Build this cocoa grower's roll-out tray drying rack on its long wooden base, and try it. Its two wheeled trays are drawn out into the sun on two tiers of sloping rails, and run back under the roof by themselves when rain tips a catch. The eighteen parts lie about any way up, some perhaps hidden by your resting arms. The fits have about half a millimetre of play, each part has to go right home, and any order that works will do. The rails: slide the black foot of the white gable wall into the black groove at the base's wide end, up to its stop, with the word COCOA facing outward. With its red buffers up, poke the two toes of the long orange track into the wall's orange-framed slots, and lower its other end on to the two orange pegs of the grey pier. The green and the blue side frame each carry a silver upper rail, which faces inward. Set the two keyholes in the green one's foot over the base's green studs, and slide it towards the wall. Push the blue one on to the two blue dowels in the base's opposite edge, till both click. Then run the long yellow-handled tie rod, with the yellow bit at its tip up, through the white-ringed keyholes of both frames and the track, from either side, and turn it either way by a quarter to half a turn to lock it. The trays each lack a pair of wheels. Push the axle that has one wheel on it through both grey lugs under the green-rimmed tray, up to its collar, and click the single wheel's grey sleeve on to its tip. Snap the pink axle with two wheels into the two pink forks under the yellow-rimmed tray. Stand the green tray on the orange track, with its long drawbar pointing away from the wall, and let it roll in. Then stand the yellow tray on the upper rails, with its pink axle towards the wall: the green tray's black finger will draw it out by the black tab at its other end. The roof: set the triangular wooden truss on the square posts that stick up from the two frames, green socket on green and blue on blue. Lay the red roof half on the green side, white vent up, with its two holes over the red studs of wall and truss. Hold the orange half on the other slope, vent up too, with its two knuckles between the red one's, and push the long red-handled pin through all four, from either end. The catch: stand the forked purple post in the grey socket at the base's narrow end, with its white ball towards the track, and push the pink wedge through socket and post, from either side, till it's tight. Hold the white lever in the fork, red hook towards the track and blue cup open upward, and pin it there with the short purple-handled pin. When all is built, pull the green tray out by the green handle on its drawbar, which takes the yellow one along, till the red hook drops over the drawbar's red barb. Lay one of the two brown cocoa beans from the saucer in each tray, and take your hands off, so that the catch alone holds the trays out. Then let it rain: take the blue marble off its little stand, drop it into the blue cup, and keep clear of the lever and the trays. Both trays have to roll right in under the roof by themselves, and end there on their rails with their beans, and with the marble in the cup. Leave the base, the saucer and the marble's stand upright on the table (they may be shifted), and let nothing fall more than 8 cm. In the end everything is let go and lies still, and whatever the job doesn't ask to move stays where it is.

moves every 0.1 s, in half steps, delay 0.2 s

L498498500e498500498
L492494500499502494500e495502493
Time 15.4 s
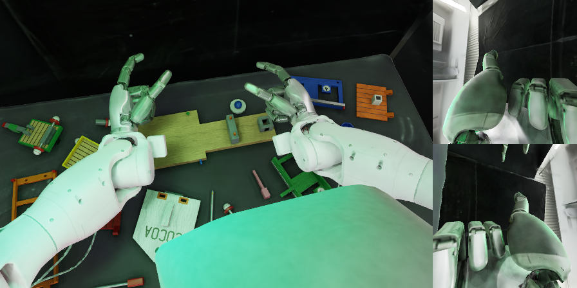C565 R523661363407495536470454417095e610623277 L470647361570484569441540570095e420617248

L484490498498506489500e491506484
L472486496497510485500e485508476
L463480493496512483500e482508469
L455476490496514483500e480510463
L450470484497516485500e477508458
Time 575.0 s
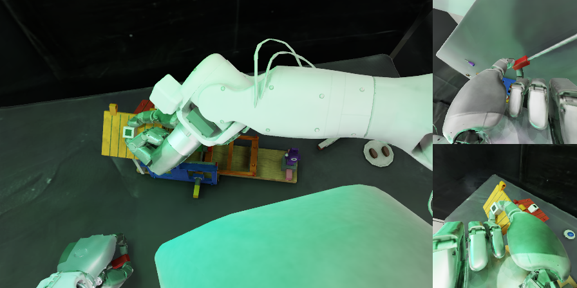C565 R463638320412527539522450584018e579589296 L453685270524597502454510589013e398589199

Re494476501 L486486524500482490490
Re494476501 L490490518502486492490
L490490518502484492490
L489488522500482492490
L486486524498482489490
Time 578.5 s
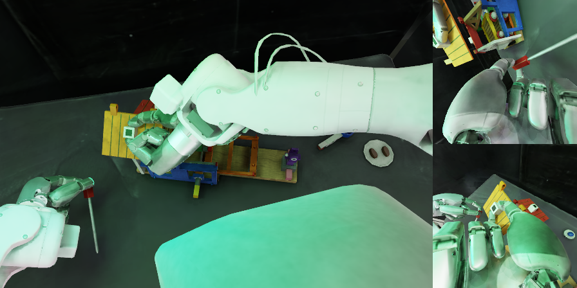C565 R463638320412527539522450584018e577582295 L433666306553572545417556509013e398585210

L487492520500482490490
L488490524500482490490
L492494517500486492490e502484519
L492494517500486492490e504482519
L486486525500484492490
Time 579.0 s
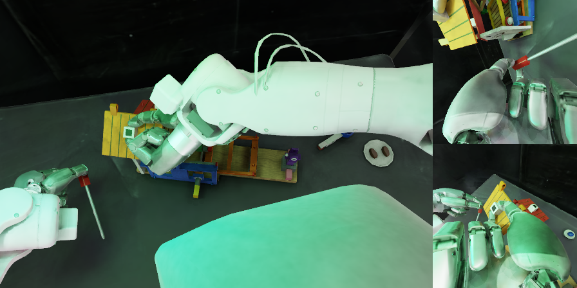C565 R463638320412527539522450584018e577582295 L430664310552568552422562497013e398584213

L486488525500482490490
L492492517499486494490
L493494515499486494490
L489492520498482489490
L486490524500482490490e507480524
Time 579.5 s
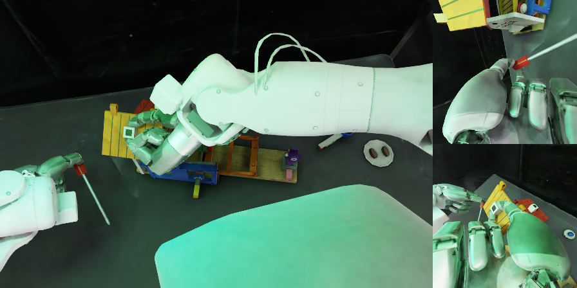C565 R463638320412527539522450584018e577582295 L428662315549564559428568486013e399582217

L490494516499488494490e507476522
L489488520501488494490
L489490522500482490490
L488492524498480489490
L492494517499486494490
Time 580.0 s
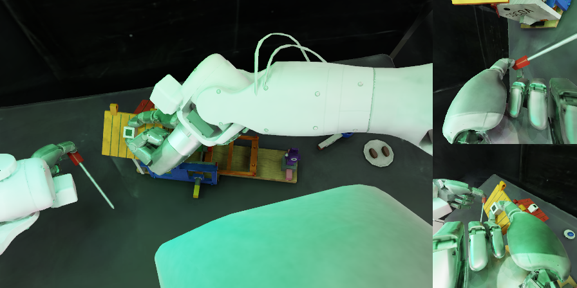C565 R463638320412527539522450584018e577582295 L424660321544559567439575475013e400579222

L492494517500488492490e508482518
L487492522500482490490e509480523
Re496490499 L485486527500480490490
Re496490499 L492494517499488494490
L493496515499488494490
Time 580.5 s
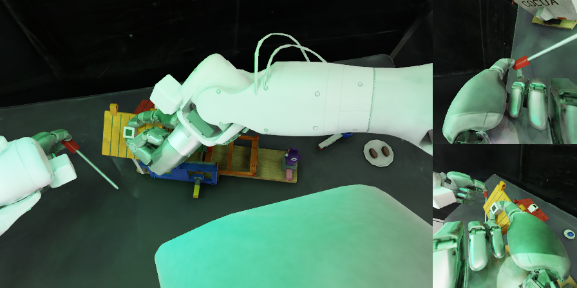C565 R463638320412527539522450584018e577582295 L422658326539556573449579466013e402577226

L489494520500482490490
L486492524498480489490e511486523
L490494516499488494490e512480521
L494490519501488494490
L489494522500482490490
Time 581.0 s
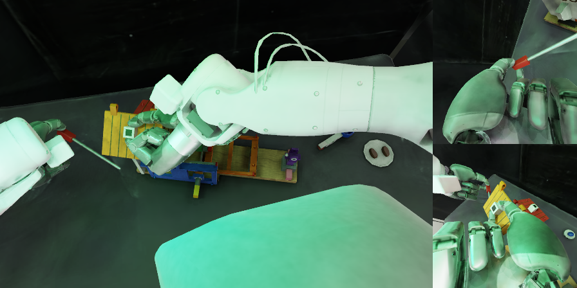C565 R463638320412527539522450584018e577581295 L419656331533554578462583459013e403576231

L486494524498480489490
L491496514499488494490
R504510501 L495496513499490494490e511484517
R508522502 L492496517500486492490e514480522
R512528501 L491490521501486494490
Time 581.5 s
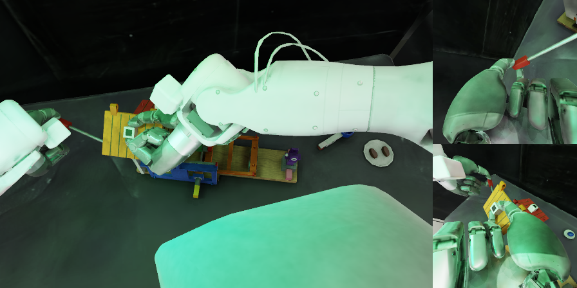C565 R463639320412527539522450584018e577582295 L417655335526552581474585454013e405576234

R512526501 L490494518499486494490
R508520502 L493498513499490494490
R508520502 L495500511499492494490
R508520502 L493498511499492496490e514482518
R508520502 L496498509499492496490e516476520
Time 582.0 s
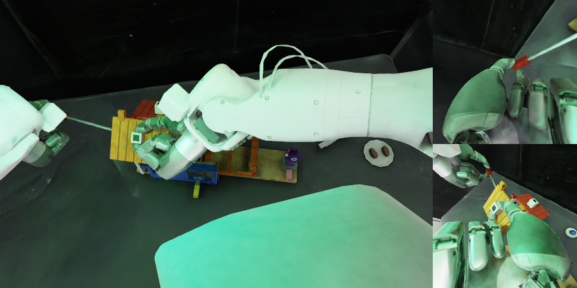C565 R465644320412527539522450584018e578584296 L415654339520551584485586452013e407574238

R508518502 L495494511501492496490
R508516502 L496498509501492496490
R508516502 L496500509500494498490
R506514501 L496500507498496498490e516480518
R506512501 L497500505498496498490e518474519
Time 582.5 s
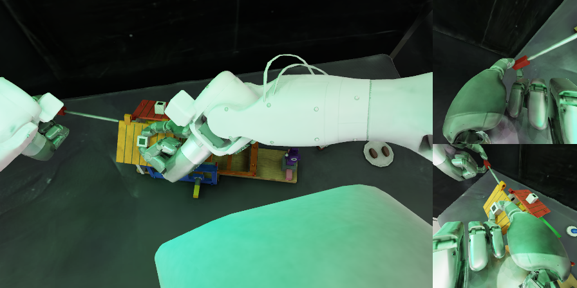C565 R467649320412527539522450584018e579586296 L414654341516550585492587451013e409572241

R505510503 L498494510500496498490
R503510503 L497498505
R503508503 L500502502500496498490
R502508502500502498490 L503504503e515484514
R501508504 L502506502e519480517
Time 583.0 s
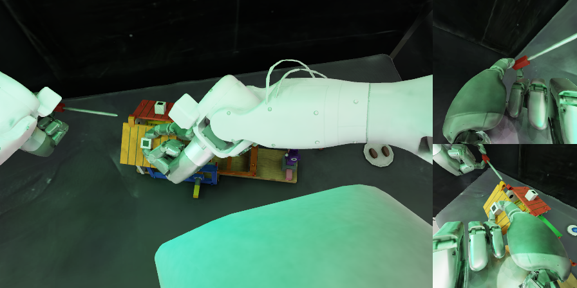C565 R468652321412527539522450584018e579588296 L413654343514550586496587450013e412569244

R502508502 L503500505
R502508502 L502504502500498500490
R502508502 L502504502
R502506502 L502504502e515486514
R502506502 L502504502500498498490e517484514
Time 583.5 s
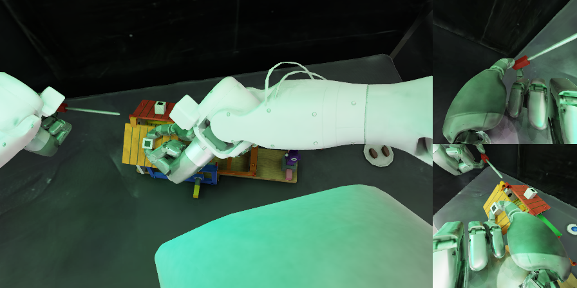C565 R468654321413528540522450584018e579589296 L413655343512550586497587450013e414567247

R501508504 L503502505
R501508504 L502504502
R502508502e494494501 L502504500
R502508502e494492501 L502504502500498500490
Le512490511
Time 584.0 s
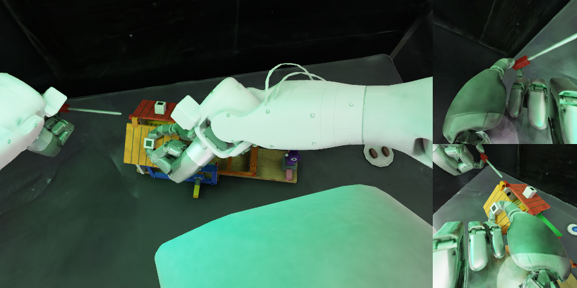C565 R469655322413528540522450584018e579589296 L414656344512550586499587450013e416565249

Le512488509
hold
hold
hold
R500498500500496500490
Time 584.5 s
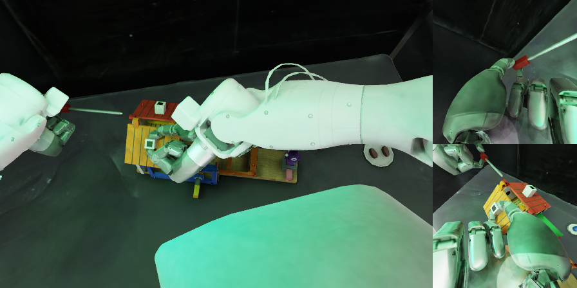C565 R469656322413528540522450584018e578588296 L414657344511550586499587450013e418564250

R500498500500494500490
R502502502
R501504504
R501504504
R502506502
R501506504
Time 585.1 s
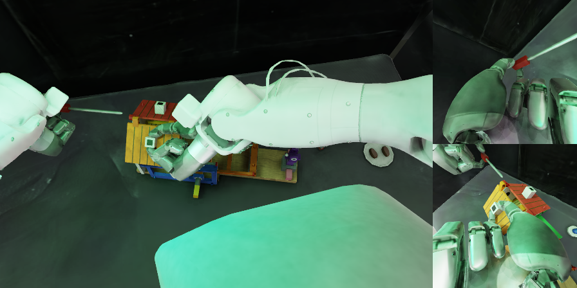C565 R469656323412528538520449584018e577588296 L414657344511550586499587450013e418564250

R501506504e490488500
R501506504e490488500
R499502506
R499504504
R502504502
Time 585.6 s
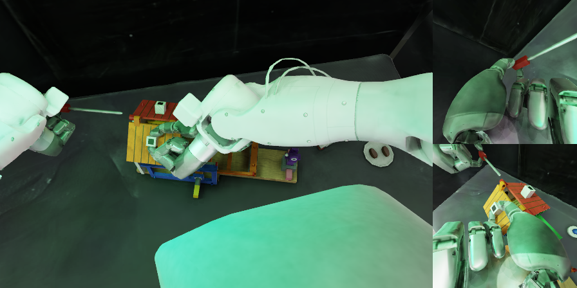C565 R469657325412528538520450584018e576587296 L414657344511550586499587450013e418564250

R501504504
R501506504
R502504500
hold
hold
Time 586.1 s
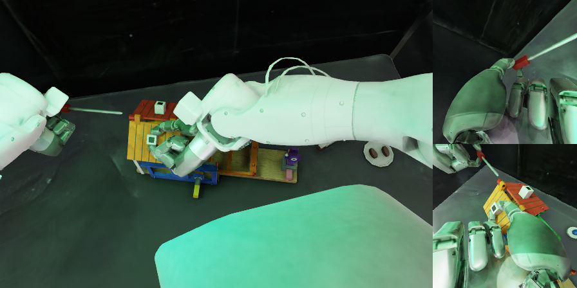C565 R469658326412528538520449584018e575588296 L414657344511550586499587450013e418564250

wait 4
L502500498
L505498497
L505498495
L505498495500500502490
L505498495e513484505
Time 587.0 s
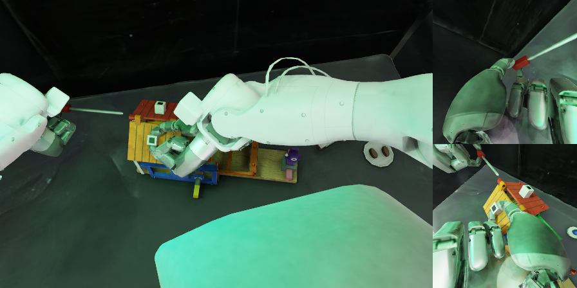C565 R469658325412528538520450584018e576588296 L415656343511550586499587450013e418563250

L505498495502500502490e515482507
L507496497
L505498497500502502490
hold
hold
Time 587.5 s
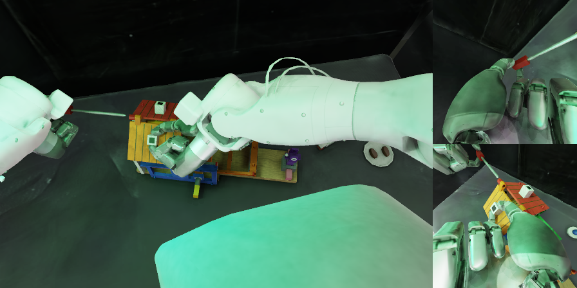C565 R469658325412528538520450584018e576588296 L416656342511549586498587451013e419561250

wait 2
L500500498
L500500498
L504500499
L506500499
L506500499
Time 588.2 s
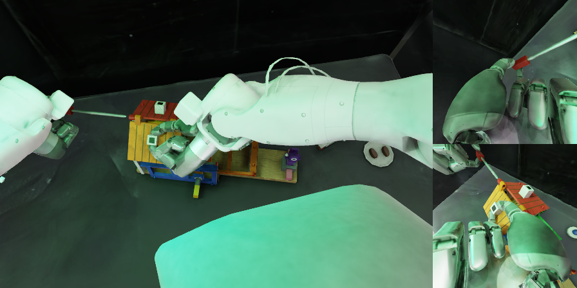C565 R469658325412528538520450584018e576588296 L416656342511550586497587450013e420561250

L506498499e513488507
L509498498e517486508
L508498500
L506500499
L506500499
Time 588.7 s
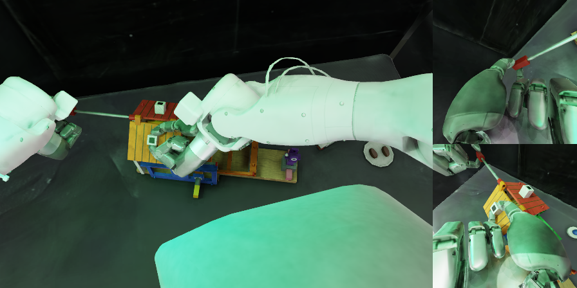C565 R469658325412528538520450584018e576588296 L418656342511550586497587450013e421559251

L508500500
L508500500
L506500499
L506500499
L504500499e511492507
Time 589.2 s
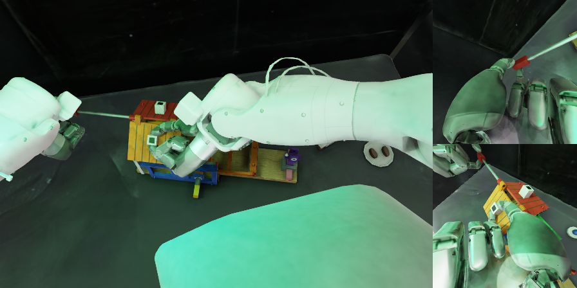C565 R469658325412528538520450584018e576588296 L420656342511550586497587450013e422559252

Le511492507
hold
hold
hold
hold
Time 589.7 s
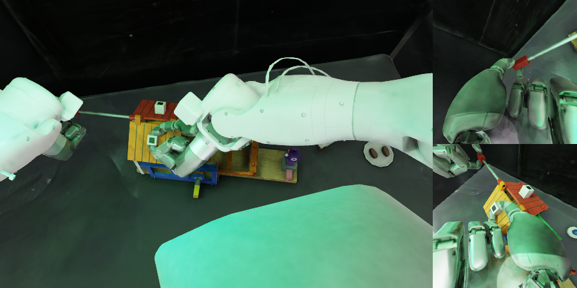C565 R469658325412528538520450584018e576588296 L420656342511550586497587450013e423558252

hold
L504500501
L506498499
L506498499
L506500499
L506500499
L506500499
L506498499
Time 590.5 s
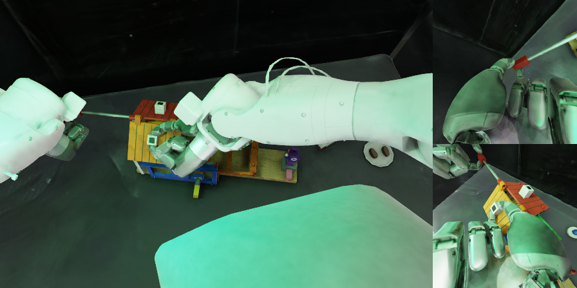C565 R469658325412528538520450584018e576588296 L422656341511550586497587450013e424557253

L506498499
L506498499e511492507
Le511494507
hold
hold
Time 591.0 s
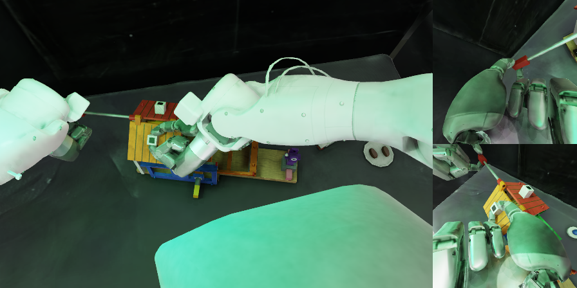C565 R469658325412528538520450584018e576588296 L423656341511550586497587450013e425557253

hold
L513500499
L523500497
L523500497
L523500497
L525500498
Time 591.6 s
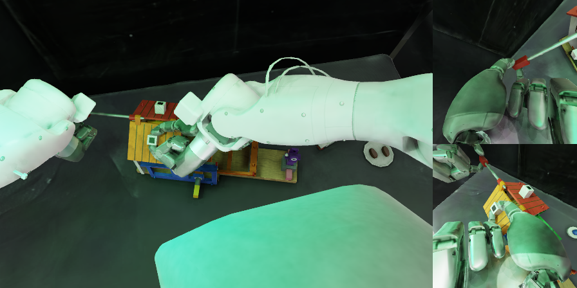C565 R469658326412528538520450584018e576588296 L426656341511550586497587450013e426556253

L525500498
L521500499
L519500498
L519500498
L517498498
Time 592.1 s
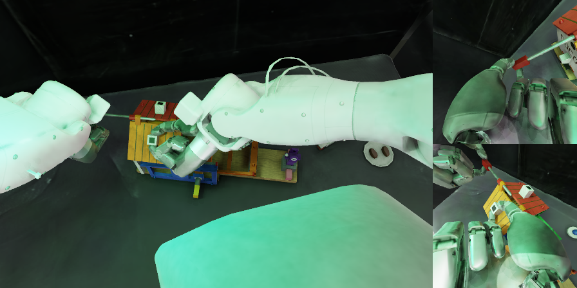C565 R469658326412528538520450584018e576588296 L433656340511550586497587450013e427555254

L509498498
L508500500
L513500499
L513500499
L511500498e513492507
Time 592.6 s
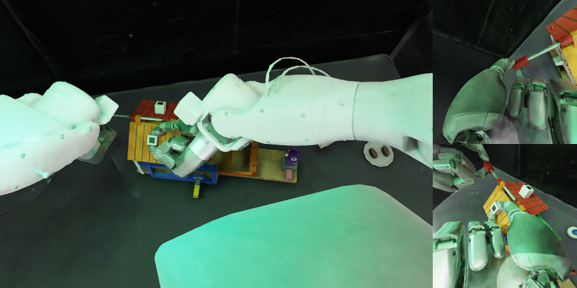C565 R469658326412528538520450584018e576588296 L436656339511550586497587450013e428555255

L511500498e513492507
L508500500
L506500499
L506500499
L506500499
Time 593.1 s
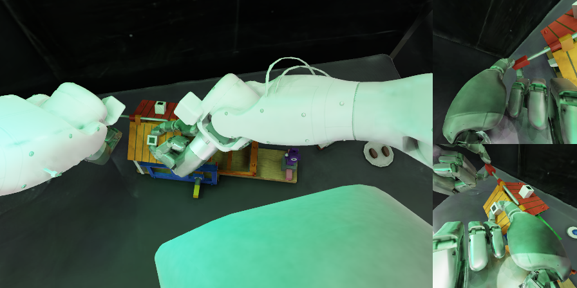C565 R469658326412528538520450584017e576588296 L439656339511550586497587450013e430554256

L506500499
L506500499
L506500499
L506500499
L508500500
